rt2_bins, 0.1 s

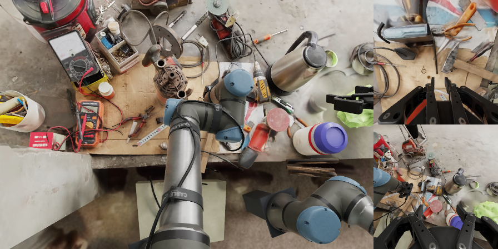R 377 -332 419, 46 -1 -89, 1 -100 2, 88. L 495 -64 76, 3 6 -100, -99 17 -2, 31. Camera 337 185 908, 13 -19 -97, -28 -95 14

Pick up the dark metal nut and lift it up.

0 128 128 128 128 128 128 0 120 136 122 139 126 108 166
